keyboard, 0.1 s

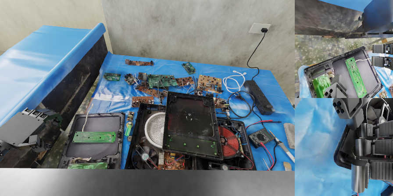R 408 719 70, -30 95 9, -29 0 -96, 0, tips -62 -84 119, -58 -90 114, -31 -92 92, -6 -90 64. L -413 546 241, 0 100 -5, -18 5 98, 78, tips -58 69 138, -74 156 130, -52 182 130, -11 105 32. Base. Camera 762, -1 78 62, 100 1 0

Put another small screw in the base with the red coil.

R> r1 middle -1 -5 7
